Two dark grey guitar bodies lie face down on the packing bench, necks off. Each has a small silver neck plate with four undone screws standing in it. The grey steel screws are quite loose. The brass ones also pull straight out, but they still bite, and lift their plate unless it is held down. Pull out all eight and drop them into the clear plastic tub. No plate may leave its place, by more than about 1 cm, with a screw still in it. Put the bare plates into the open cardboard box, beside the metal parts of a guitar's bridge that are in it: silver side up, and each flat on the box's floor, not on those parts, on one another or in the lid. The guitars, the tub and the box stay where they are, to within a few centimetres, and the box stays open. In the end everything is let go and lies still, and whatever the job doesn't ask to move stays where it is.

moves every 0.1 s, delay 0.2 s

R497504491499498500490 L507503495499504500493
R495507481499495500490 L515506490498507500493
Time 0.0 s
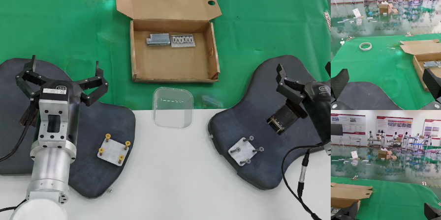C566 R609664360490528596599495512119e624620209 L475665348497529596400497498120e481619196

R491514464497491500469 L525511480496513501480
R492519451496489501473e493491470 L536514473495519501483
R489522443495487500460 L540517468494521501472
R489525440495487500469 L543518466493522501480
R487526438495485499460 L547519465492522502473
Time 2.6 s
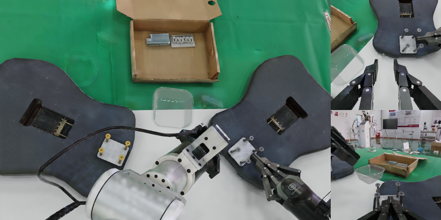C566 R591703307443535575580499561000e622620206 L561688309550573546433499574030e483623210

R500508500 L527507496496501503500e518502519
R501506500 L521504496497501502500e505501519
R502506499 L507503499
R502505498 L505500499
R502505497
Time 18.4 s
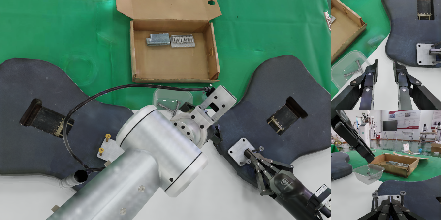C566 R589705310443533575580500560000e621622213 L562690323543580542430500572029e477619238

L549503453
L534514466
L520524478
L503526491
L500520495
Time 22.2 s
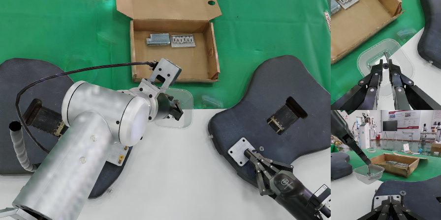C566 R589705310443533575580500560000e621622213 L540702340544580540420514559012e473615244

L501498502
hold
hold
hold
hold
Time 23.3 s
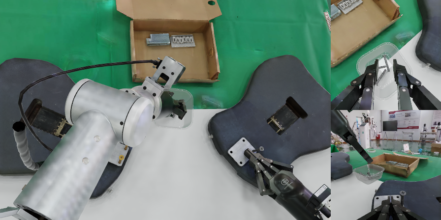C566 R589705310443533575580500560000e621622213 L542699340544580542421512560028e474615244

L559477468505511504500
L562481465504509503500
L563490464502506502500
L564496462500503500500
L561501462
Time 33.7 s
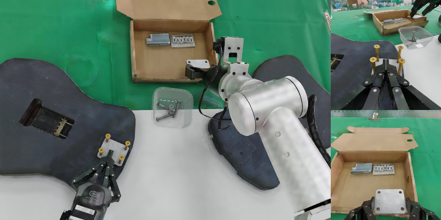C566 R557704369493580560600502509064e587619254 L502702304526534590404501527000e495617186

R501525509500499497490
R501515505
R504506504500498497490
R500501503
hold
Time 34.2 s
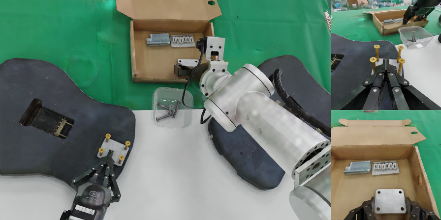C566 R555716375496581559600501506064e585609271 L502702304526534590404501527000e495617186

hold
hold
hold
R500500500500500500514
R500500500500500500509
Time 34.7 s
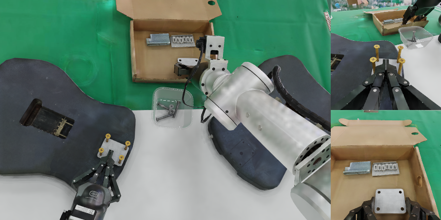C566 R555716375496581559600500507064e585608272 L502702304526534590404501527000e495617186

R499500500500500500507
hold
hold
R499499501
R499489498
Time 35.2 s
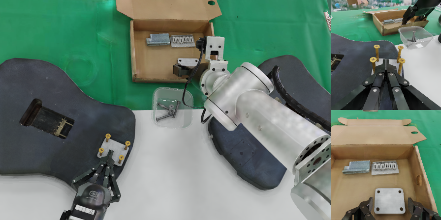C566 R555716375497581559600500506073e586608272 L502702304526534590404501527000e495617186

R499479496
R497466491501498501500
R496458486501497501500
R484461472501489501485
R473468460501481501486e543513479
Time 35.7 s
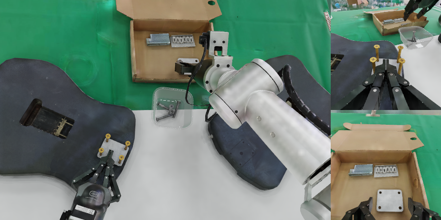C566 R555706372496581558600499508073e593613266 L502702304526534590404501527000e495617186

R469476451501477501476e546508481
R468477451502475499483
R467482449501475500480 L500504499e494500502
R467486449501475501487 L501508498e495502505
R471492451501476500487 L503511497
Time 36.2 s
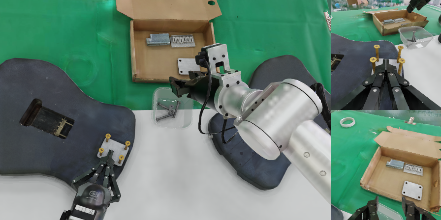C566 R541691350474580554590500544046e611619257 L501702304525534591404500527000e495618186

R470496451500476500492 L502509499
R470501452500475500495 L500506500
R471505453501475500500 L499505500
R474507456500477499500e506498500 L499504499
R475507457500478499500e501499503 L499504498
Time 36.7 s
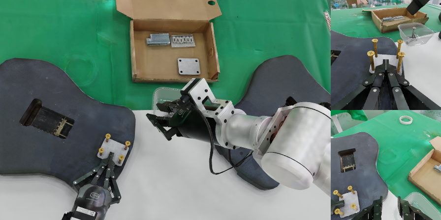C566 R524688324452579537561500579031e622617255 L502705303526534590404500528000e494619189

R480505469500485500500 L499504498
R488506478500490500500 L499504498
R495504490500495500500 L499504498
R500502497 L499504497
R502501500 L499504497
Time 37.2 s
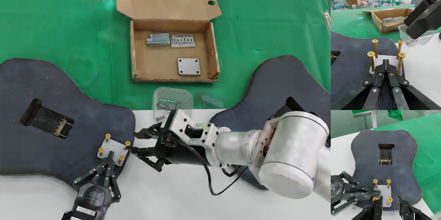C566 R514691307443579522535500594030e623616256 L502705304526533591404500528000e494619190

R502502499 L499504497
R502502499 L499503497
R502502499 L499503497
R501501499 L499503497
L499503497
L499503498
R496502502 L499503498
R492504505 L499503498
R489509505 L499503498
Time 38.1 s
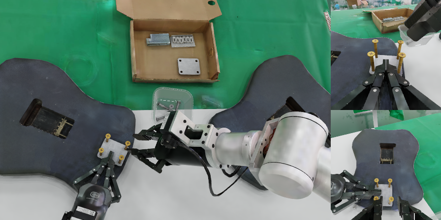C566 R514691307443579521535500594030e623616257 L502705304526533591404500527000e494619190

R491514504 L499503498
R495517502 L499503498
R498516500 L499503498
R499509498499500499478 L499503498
R499502497499500500478 L499503498
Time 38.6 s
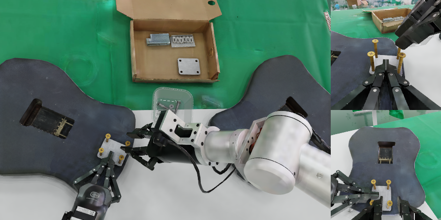C566 R511697309443579522535499594030e619617257 L502705304526533591404500527000e494619190

R497498500500500501485 L499503498
L499503498
L499503498
L499503498
L499503498
L499503498
L499503498
L499503498
R499495500 L499503498
R499491500 L499503498
R500481501 L499503498
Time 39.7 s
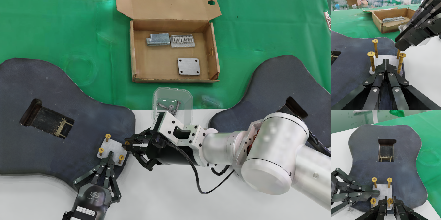C566 R511698308443580521535500594011e619617257 L502705304526533591404500527000e494619190

R503474502 L499503498
R516477515499502500495 L499503498
R527484525497504501490 L499503498
R542495538497507500490 L499502499
R549503544496508500490 L499501501
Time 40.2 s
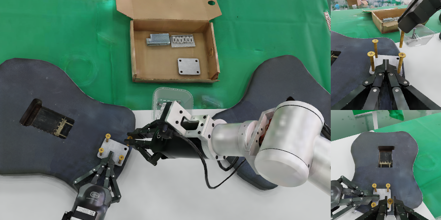C566 R513689310442579520536503593011e622615260 L502705304526533591404500527000e494619190

R552507546495509501490
R553508547495509501490
R545520537496507500490
R537530530497507499490e493502503
R520531514498504499490e489506499 Le494499499
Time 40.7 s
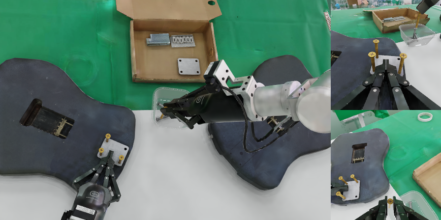C566 R534690331442579520547512588011e630608265 L502705304526534591404501527000e494619190

R507526503 Le493499499
R501516498 L502501498
R502507498 L501501499
L501501499
hold
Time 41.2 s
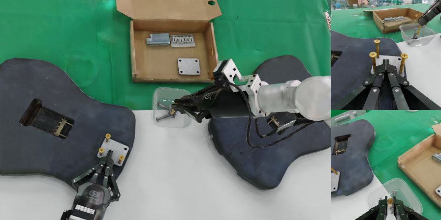C566 R541701337444580521551513585011e627610265 L501705304525534591404501527000e492619190

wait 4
R501499499499500500520 L500501500
R500498500499500500520 L499501501
R492492497502498499516
R483487492504495499505
R464478480506490498500
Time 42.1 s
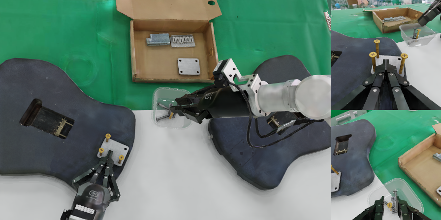C566 R541701337444580521550513585027e626610265 L501705304526534591404501527000e492619190

R455474474508488497500
R439475468507489499500
R436482465505492499500
R435491462502495500500
R437497463
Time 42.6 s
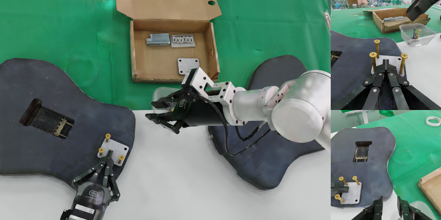C566 R521691326445580522538501592029e622611265 L501705304526534591404501527000e492619190

R456511472
R473521481
R493525493
R497519496
R501510499500500500479
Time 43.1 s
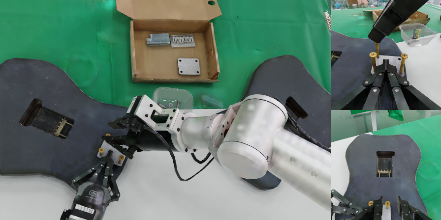C566 R499695313443580521535500594029e608617262 L501705304526534591404501527000e492619190

R500503498500500500479
R500500499500500500485
hold
hold
hold
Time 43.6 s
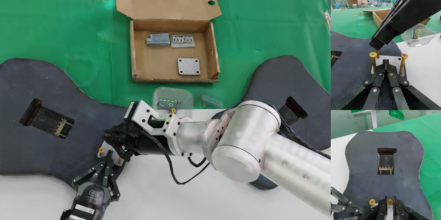C566 R499698312443580521535500594012e607617261 L501705304526534591404501527000e492619190

R500496500500500500505
R500492500
R502481502500500500490
R504471503
R520475515499502501490
R536485524498504502490
R555497534497507501490
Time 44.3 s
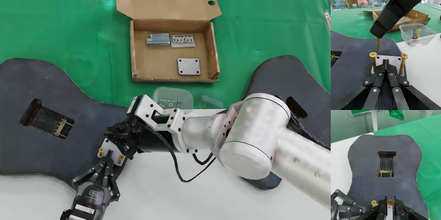C566 R501690312443580520535502593011e610616263 L501705304526534591404501527000e492619190

R559501535496508501490
R563505539496508501490
R563505538496508501490
R556517535497508500490
R546527528497507500490
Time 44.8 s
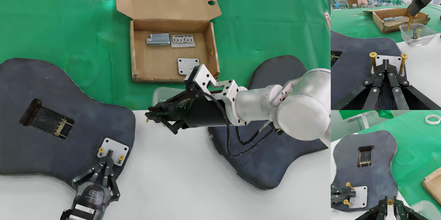C566 R526689327442579519545511589011e625611265 L501705304526534591404501527000e492619190

R528531514498505500490
R514529508
R502517500
R501506500
hold
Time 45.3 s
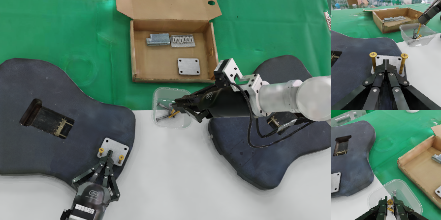C566 R542701337444580521551513585011e627610265 L501705304526534591404501527000e492619190

hold
hold
hold
R500499500500500500519
R500498500500500500519
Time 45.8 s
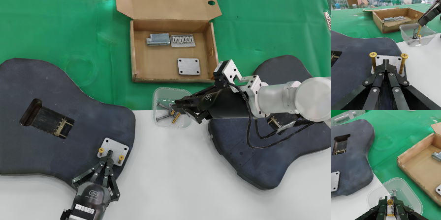C566 R542702337444580521551514585011e627610265 L501705304526534591404501527000e492619190

R493491493501497499516
R486486486503494498506
R472478471507490498500
R463475458508488497500
R452478447506489498500
